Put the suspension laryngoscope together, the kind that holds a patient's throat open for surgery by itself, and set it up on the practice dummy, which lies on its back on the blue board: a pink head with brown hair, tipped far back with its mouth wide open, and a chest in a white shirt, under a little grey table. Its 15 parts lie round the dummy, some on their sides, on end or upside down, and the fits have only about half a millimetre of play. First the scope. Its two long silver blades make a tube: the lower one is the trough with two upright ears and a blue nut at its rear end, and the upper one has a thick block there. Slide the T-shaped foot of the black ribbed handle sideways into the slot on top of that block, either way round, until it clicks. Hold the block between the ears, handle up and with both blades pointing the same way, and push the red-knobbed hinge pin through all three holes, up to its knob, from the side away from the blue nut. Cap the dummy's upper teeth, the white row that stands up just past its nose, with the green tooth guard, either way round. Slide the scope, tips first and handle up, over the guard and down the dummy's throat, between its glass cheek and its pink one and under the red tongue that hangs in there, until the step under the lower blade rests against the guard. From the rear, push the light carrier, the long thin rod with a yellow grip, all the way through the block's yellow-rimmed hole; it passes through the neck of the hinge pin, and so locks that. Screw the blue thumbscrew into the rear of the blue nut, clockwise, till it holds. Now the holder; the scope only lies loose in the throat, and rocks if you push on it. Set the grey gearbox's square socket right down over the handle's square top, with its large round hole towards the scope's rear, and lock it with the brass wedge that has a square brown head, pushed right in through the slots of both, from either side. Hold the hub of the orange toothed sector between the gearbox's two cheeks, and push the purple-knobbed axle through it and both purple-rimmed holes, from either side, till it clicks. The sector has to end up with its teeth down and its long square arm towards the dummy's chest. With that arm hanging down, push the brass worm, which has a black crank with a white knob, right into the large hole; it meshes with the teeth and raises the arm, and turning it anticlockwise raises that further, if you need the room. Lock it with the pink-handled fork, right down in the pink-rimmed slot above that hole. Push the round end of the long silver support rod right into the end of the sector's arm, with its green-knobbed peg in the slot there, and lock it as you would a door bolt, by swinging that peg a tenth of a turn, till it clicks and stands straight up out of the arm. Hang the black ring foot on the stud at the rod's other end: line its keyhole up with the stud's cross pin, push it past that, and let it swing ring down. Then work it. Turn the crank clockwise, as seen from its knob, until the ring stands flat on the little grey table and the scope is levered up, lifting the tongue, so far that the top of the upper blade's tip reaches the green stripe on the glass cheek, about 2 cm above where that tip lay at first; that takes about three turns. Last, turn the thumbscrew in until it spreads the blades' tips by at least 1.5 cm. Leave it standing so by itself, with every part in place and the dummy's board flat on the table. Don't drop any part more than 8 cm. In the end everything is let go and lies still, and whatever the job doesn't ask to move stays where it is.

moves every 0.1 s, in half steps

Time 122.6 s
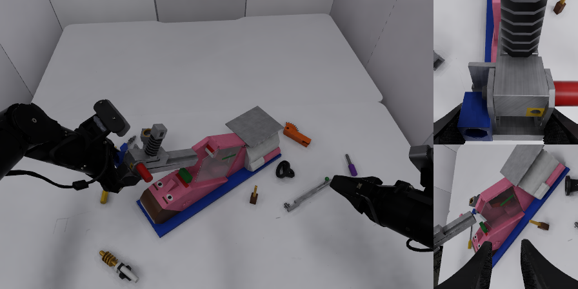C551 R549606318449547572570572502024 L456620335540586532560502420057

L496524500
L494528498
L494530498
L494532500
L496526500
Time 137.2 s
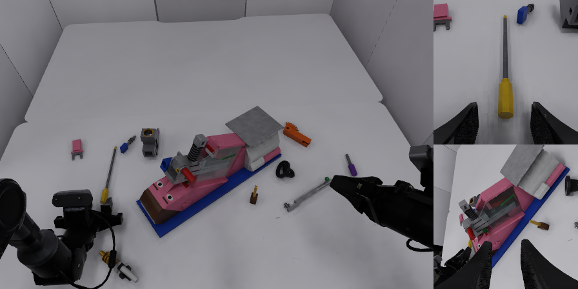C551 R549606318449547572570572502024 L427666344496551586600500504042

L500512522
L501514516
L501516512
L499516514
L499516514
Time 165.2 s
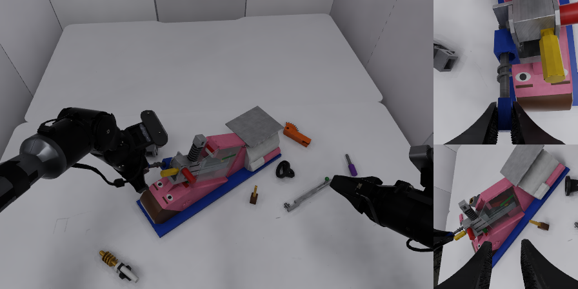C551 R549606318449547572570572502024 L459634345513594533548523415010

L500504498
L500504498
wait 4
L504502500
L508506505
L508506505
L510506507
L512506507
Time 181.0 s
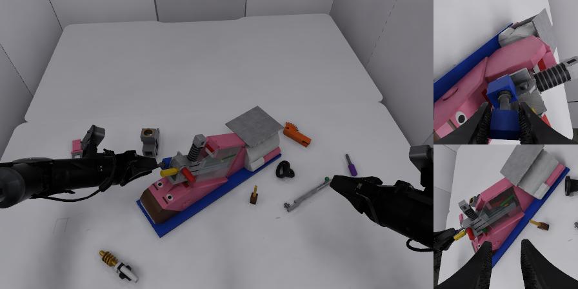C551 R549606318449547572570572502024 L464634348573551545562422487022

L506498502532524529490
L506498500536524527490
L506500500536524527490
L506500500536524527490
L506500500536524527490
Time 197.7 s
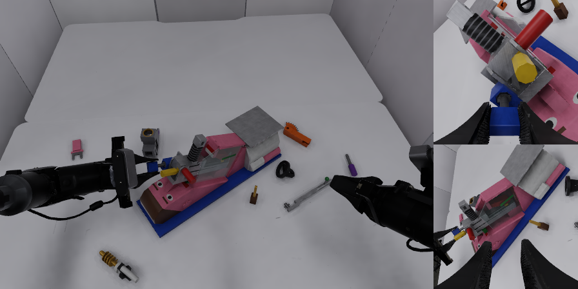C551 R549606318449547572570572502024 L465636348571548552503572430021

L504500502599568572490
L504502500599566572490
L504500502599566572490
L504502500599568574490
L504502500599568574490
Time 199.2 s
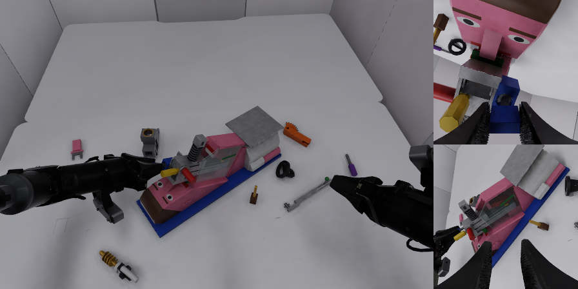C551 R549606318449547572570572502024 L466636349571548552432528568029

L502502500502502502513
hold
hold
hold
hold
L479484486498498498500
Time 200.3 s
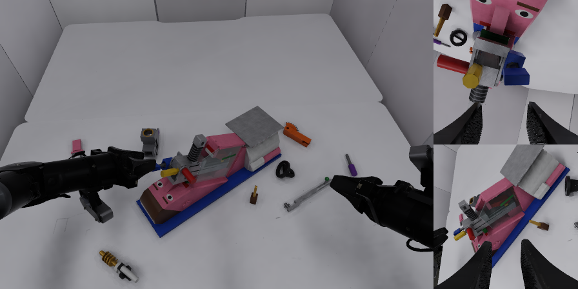C551 R549606318449547572570572502024 L464625345567548556428524566036

L573402512513476509500
L585412519514472505500
L591420521512468501500
L585446517506468496500
L577470512500468496500
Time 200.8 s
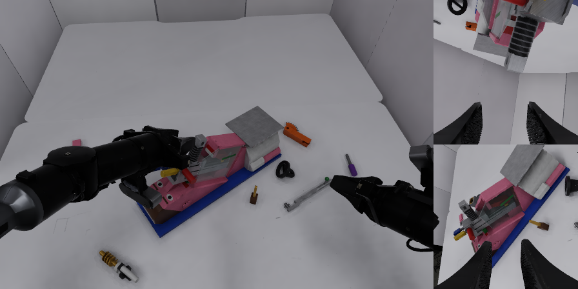C551 R549606318449547572570572502024 L485611347557546568419515557036

L566486507496472496500
L560512505492474499500
L558532500490478503500
L558542497488478505500
L553552492487480507500
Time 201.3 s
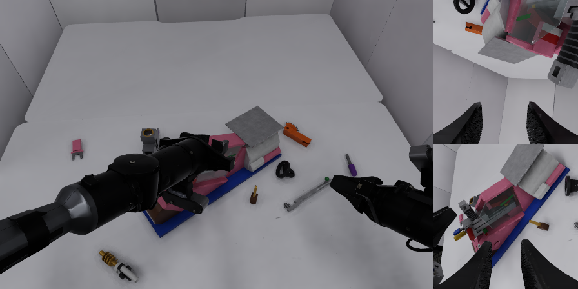C551 R549606318449547572570572502024 L500615346547551572412515546036

L549556490487482509500
L545560487487482509500
L541564485489484511500
L537566483489484513500
L535566483489486513500
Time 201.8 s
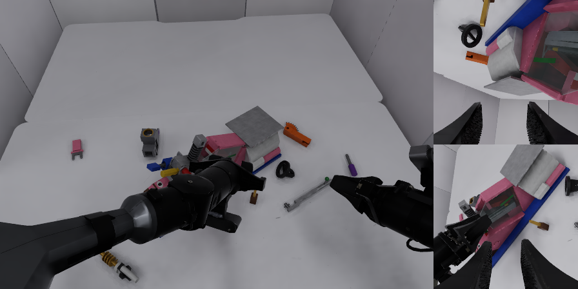C551 R549606318449547572570572502024 L511629342536561571408511538036

L531568482491486513500
L527570482493488515500
L523566484493488513500
L515546491495490510500
L508536501497492508500
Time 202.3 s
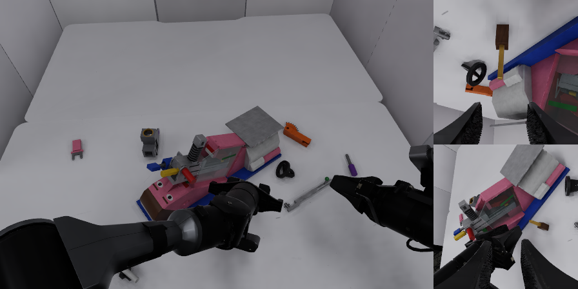C551 R549606318449547572570572502024 L518643338527568568406504534036

L504532506500492506500
L503530508500492504500
L503524508500494504500
L503518510
L501512510
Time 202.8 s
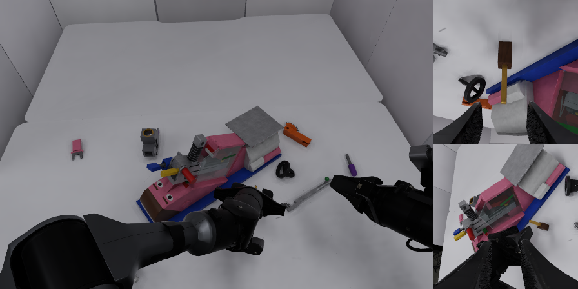C551 R549606318449547572570572502024 L520650339524570567405502532036

L501510508502496502500
L501510508
L501510508502496504500
L500508506502496504500
L498502506
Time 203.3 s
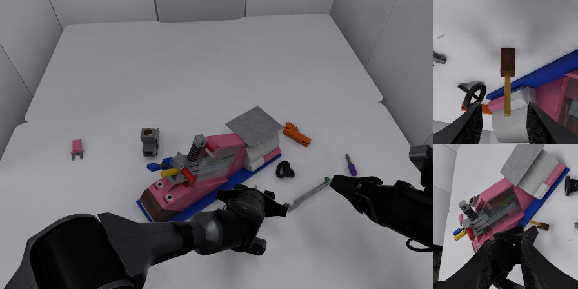C551 R549606318449547572570572502024 L521653340523570567405501531036

L494498504
L494496504
L494496504
L494496504
L494498502
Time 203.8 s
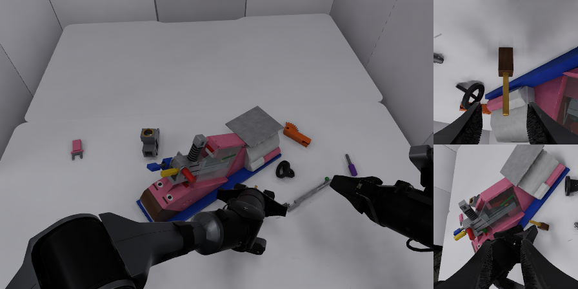C551 R549606318449547572570572502024 L521653340522570568405500531036

L496498502
hold
hold
hold
L503510510500502500500
L507520519500506500500
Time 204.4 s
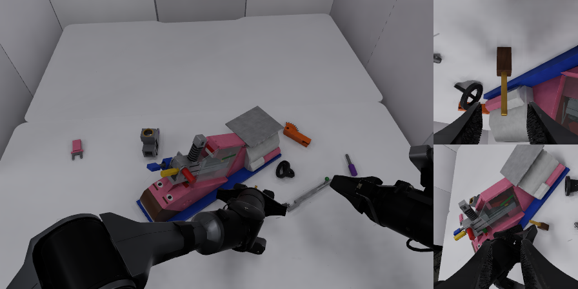C551 R549606318449547572570572502024 L521653341521570568405500530036

L508524523500506498500
L507518519500506498500
L507514517
L509512517
L509514517
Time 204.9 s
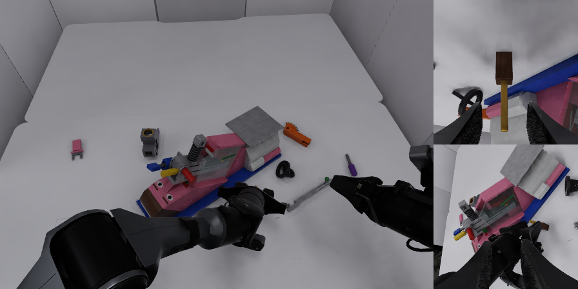C551 R549606318449547572570572502024 L522657344523570568405500532036

L507514517
L505514516
L505514516
L505510514
L503506510
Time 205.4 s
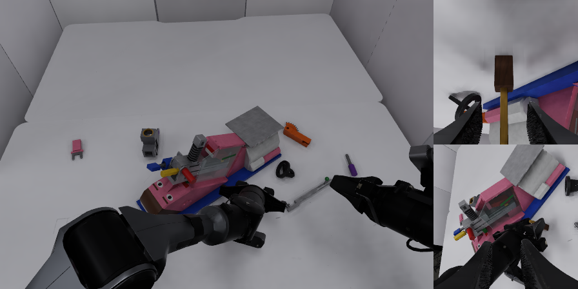C551 R549606318449547572570572502024 L522659346523570568405500532036

L504502506
L502502504500502498464
L502502504500502498464
L502502504498502498479
hold
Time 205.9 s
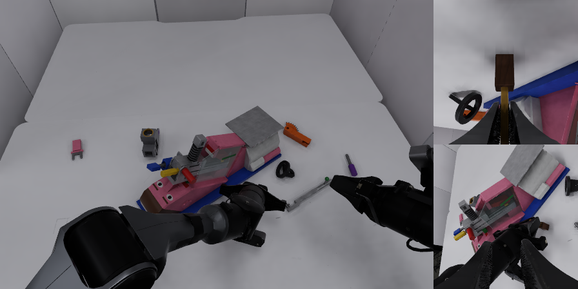C551 R549606318449547572570572502024 L523659347524570568405501532006

L500502502500502500495
L500502500500500500495
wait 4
R513496511509504491500 L500476500
R525490520517506481500 L500452500
R536490531526508472500 L492432495496494494495
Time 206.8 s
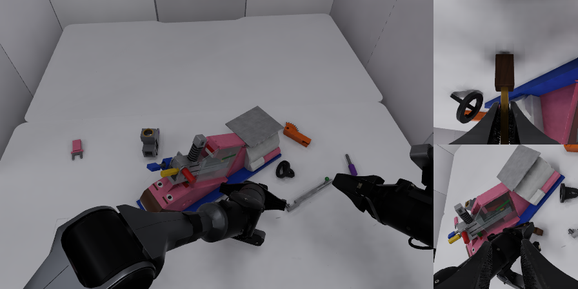C551 R551606320453547575574567505024 L523657346524571566406500533006

R539490535529508466500 L486414495493486487495
R539488537531506464500 L481414490491480481495
R535488535531504464500 L477422488490476477495
R532486533533502464534 L475432486490474475495
R528486530533502462534 L473442482488474475495
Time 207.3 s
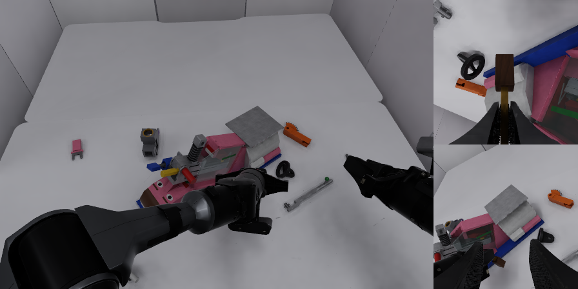C551 R558601326464537586587546516047 L521642345526571566403516521006

R522484528533500462519 L472450478486474475495
R518480525533498462500 L472452476486472475495
R508476523533496464500 L472452476486472473495
R504474520533494464500 L472454474486472473495
R495474516533490466500 L474456472486474473495
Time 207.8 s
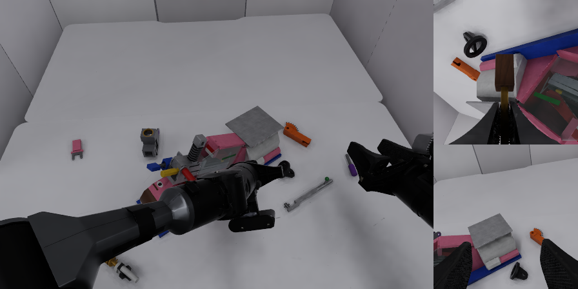C551 R561595331470524592595518526057 L516632341527572565406533502006

R489474511533486466500 L474456472484474473495
R479474506532484470500 L474458470484474471495
R474474502532480472500 L474458468484474471495
R468476498532478472500 L474460468482476471495
R462480493530478474500 L475460466482476473495
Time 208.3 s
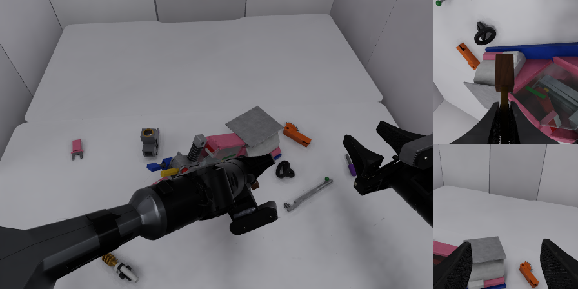C551 R556589331463509592592489538057 L513624336530572562415550484006

R457484487528476474500 L477460464482476471495
R455488482528474476500 L477462464482476471495
R450492476526470474500 L477462462482478471495
R446496472526468476500 L477462462480478470495
R444504466522466478500 L479464460480478470495
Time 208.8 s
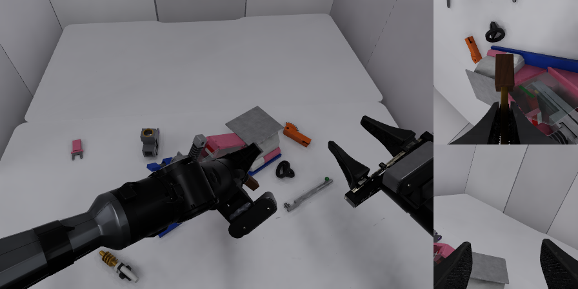C551 R547585327446499584579463550057 L509616330535572560429562467006

R445510462520466477500 L479464460480478470495
R443516455518464479500 L479466458478480470495
R443522453516462479500 L479464456478480470495
R446528448512462479500 L481464454478480468495
R446532444510460479500 L482466452478482468495
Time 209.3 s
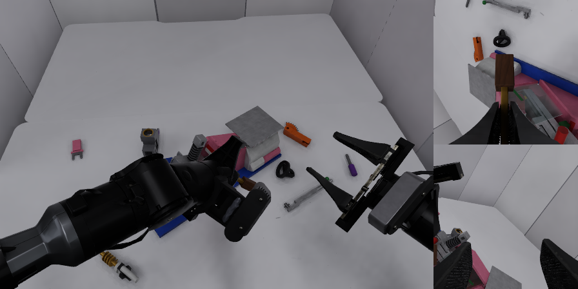C551 R536587318426498568556443560057 L505608322542572556448569450006

R448538440508460481500 L484466451478482468495
R451540438506458480500 L484466451476484468495
R455542438501460482500 L486468453478484470495
R460540443499464484500 L487472457480488474495
R468538451499470488500 L489476463482490479495
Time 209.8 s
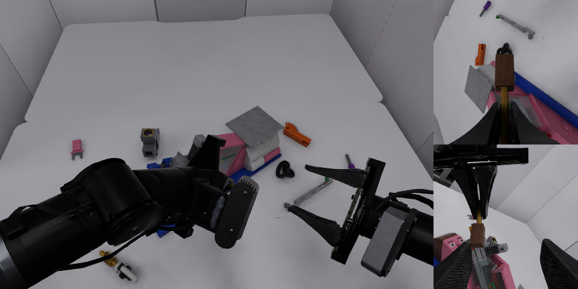C551 R527593307412506546530432567057 L503601314550570552466570438006

R468530469496480494500 L493482467485492481495
R467522483496486496500 L492486471487494483495
R470518496496492498500 L492488475489494487495
R478514504 L496488480491496489495
R483508509496500500500 L495490482491496489495
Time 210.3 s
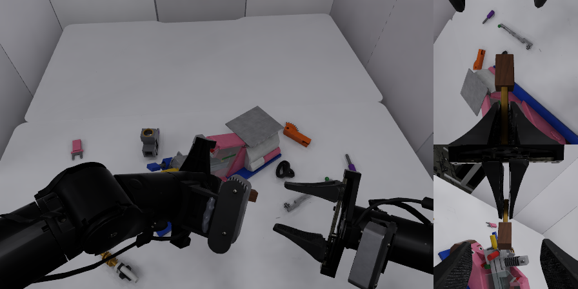C551 R521596302407509537521432570057 L502598310554569549474569433006

R483506511 L495492484491496489495
R483504511498500500500 L495492484493496491495
R483504511 L495492484493496491495
R487502509 L495494486493496491495
R493502510 L495496488494498494495
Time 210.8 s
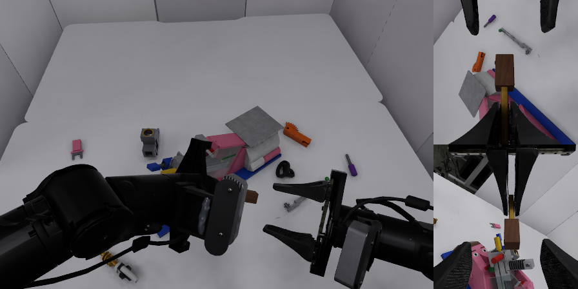C551 R517598303407511535519432571057 L502597309556568548477568430006

R497502510 L497498490496498496495
R499500508 L499498492
R499500508 L498498494
R499500508 L496498494
R500500506 L498498494
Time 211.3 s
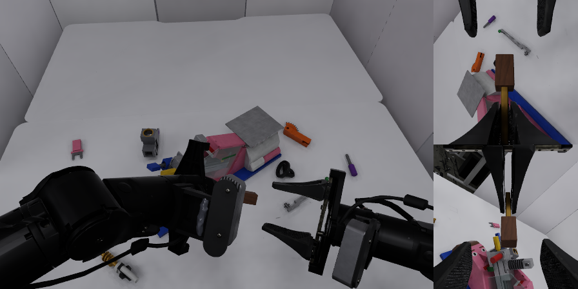C551 R517598304407511536520432571057 L501597308556568548479568429006

R500502504 L498498496
hold
hold
hold
hold
R488500505
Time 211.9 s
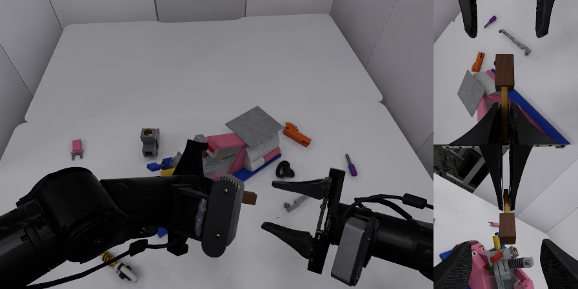C551 R517598304407511536520433572057 L501597308556567548479568429006

R475500512
R481500513
R481500513
R481500511500502498500
R479500510
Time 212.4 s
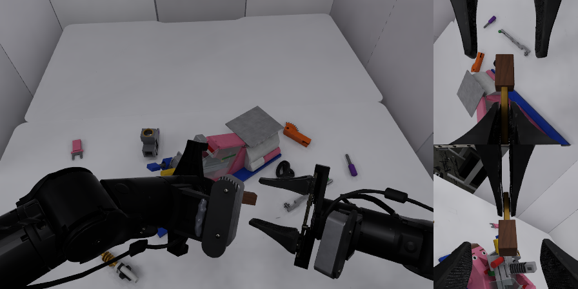C551 R512599306407512536520434572057 L501597308556567548479567429006

R487498509
R487500507
R487500507
R485500507
R483498507
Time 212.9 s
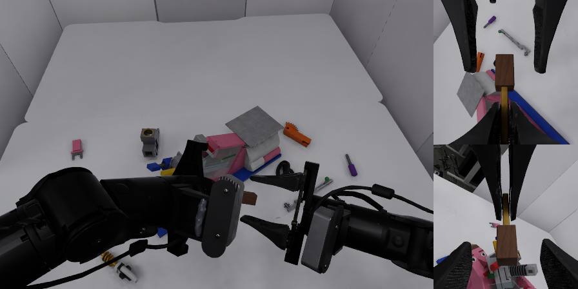C551 R509599308408512537520434572057 L501597308556567548479567429006

R485498507
R492498505
hold
hold
hold
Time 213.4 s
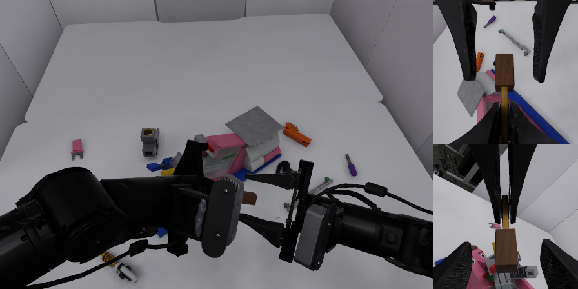C551 R508599308408512537520434572057 L501597308556567548479567429006

hold
R500498500502500500460
R500498498502500500460
R500498498502500500460
R500500500502500500477
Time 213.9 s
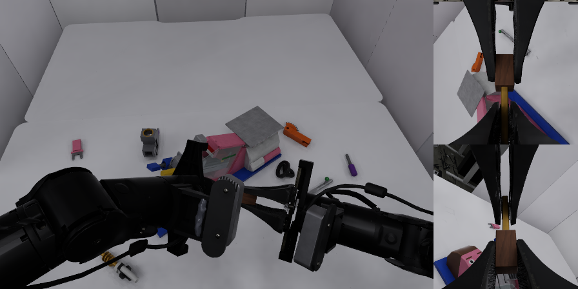C551 R508599308408512537520433572016 L501597308556567548480567429006

R502500500500500500486
R502500500500500500486
R502500500500500500486
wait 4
L500500500500500500514
L500500500500500500514
L500500500500500500510
hold
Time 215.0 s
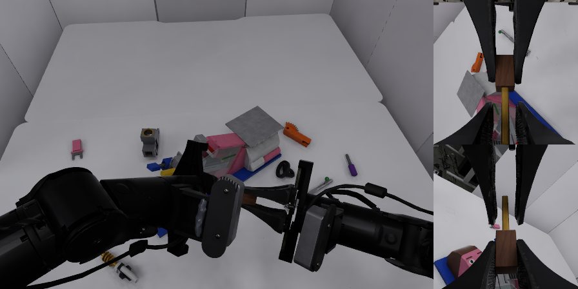C551 R508599308408512537519433572016 L501597308556567548480567429018

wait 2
L479476486
L458450471498498500500
L456434493492484495500
L466426525487470491500
L480440555483462487500
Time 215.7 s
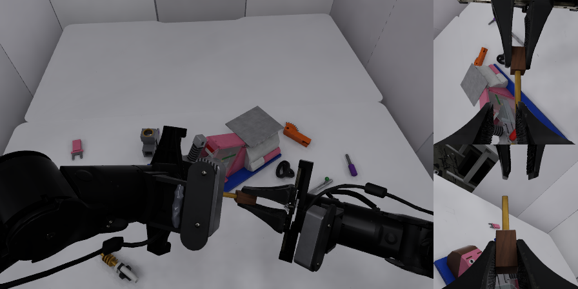C551 R508599308408512537519433572016 L495586306555568549487565425018

L484456571481458486500
L488478577479458488540
L490488579477456488540
L488498581479456488532
L488504581479456488514
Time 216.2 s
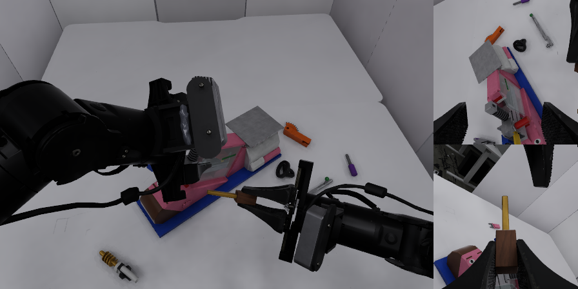C551 R508599308408512537519433572016 L494582320547571553513554417060

L484512583479458488505
L481518585479458488500
L477524585481456490500
L477530585481456488500
L476536582481456488500
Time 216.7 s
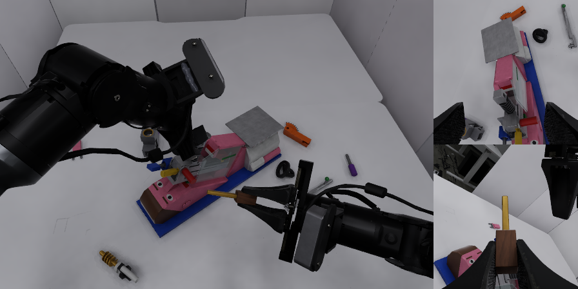C551 R508599308408512537519433572016 L491587337535576554543538418065

L472540582481458488500
L475528558487470493500
L474530556488470493500
L471536560487466493500
L476530552490472493500
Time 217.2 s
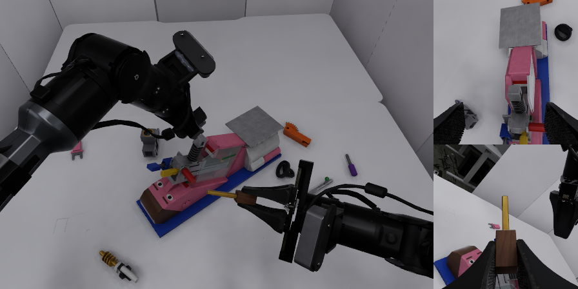C551 R508599308408512537519433572016 L486594350527580553562527426065

L470538554488470493500
L463542559488466493500
L470534552490470493500
L466542552490470493500
L460548553488468495500
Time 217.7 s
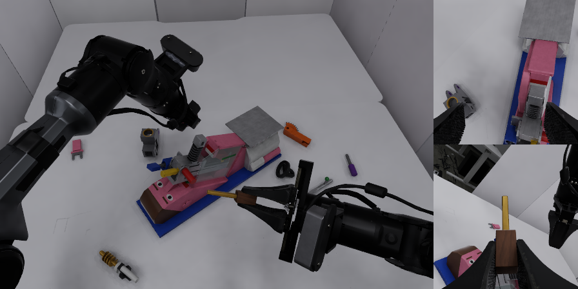C551 R508599308408512537519433572016 L481602358521583551575519437065

L462540547490472495500
L458544549490470495500
L454550551490466495500
L458544545490470495500
L454550545490468495500
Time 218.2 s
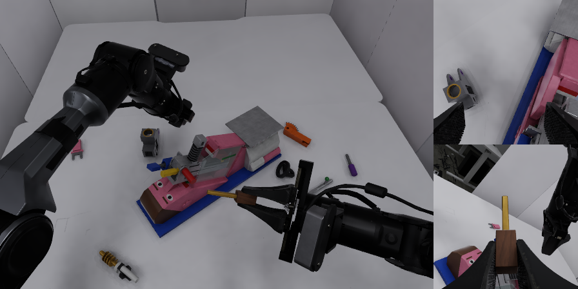C551 R508599308408512537519433572016 L474614367515587546588511453065

L450554544490468495500
L453550540492470495500
L451554540490470495500
L447556542490468495500
L449550538492468495500
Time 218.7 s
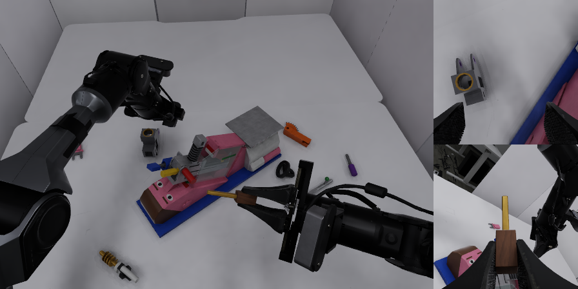C551 R508599308408512537519433572016 L466626375509590542596504471065

L447556534492468495500
L445558534492468495500
L447556534492470495500
L462538527496478498500
L470532522498484500500
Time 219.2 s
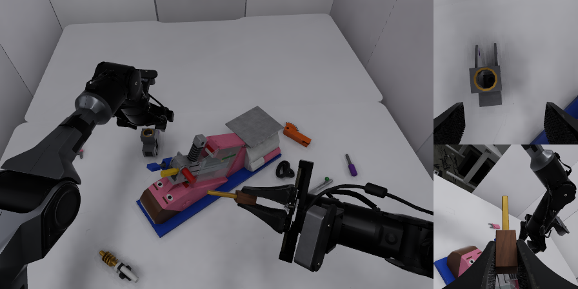C551 R508599308408512537519433572016 L457637379504593537599500488065

L474530520500488500500
L478530520500490500500
L478526522502490500500
L480520523504492500500
L482514521504492500500
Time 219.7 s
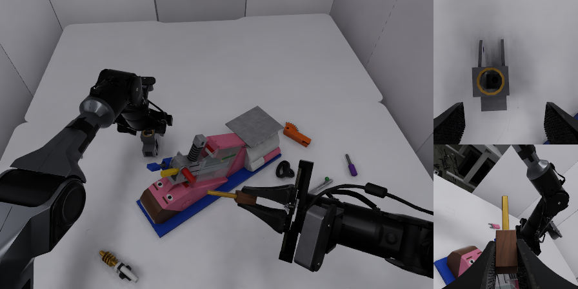C551 R508599308408512537519433572016 L456644381503594534600499493065

L482512521504492500500
L483512519504492500500
L483512519504494500500
L483510519504494500500
L485506517504496500500
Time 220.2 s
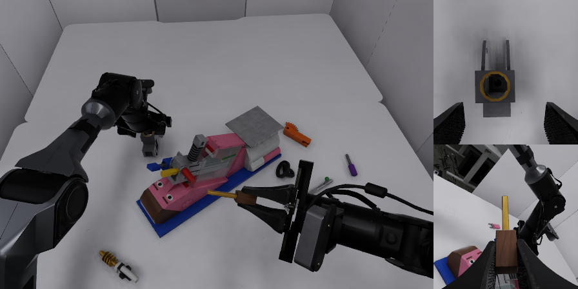C551 R508599308408512537519433572016 L455646382503594534600499495065

L487500515504496500500
L489498513
L489496513
L489496511
L489496511
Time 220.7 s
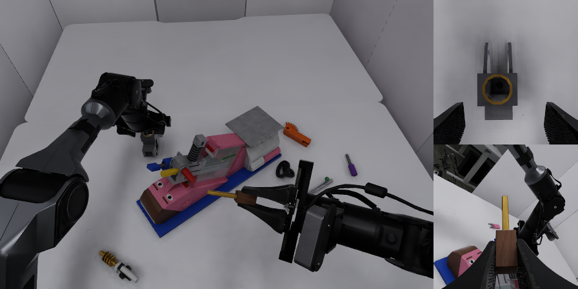C551 R508599308408512537519433572016 L454647383502594534600499496065

L491498509
L493498508
L496500504
hold
hold
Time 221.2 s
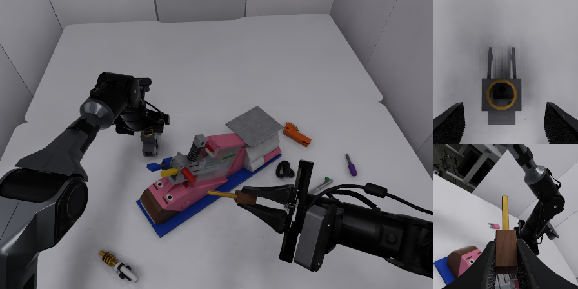C551 R508599308408512537519433572016 L453646384502593536600499497065

hold
hold
L500516506
L497528510
L497532514
L497522510
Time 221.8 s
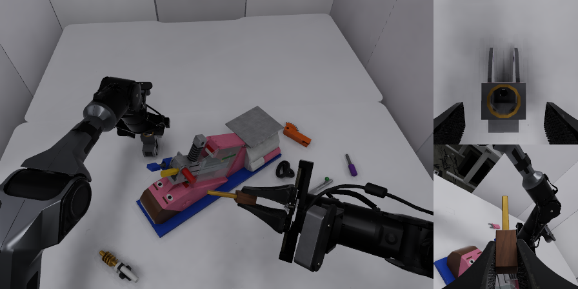C551 R508599308408512537519433572016 L453651385502594535600499498065

L499516510
L501512508
L501512510
L501514508
L501514508
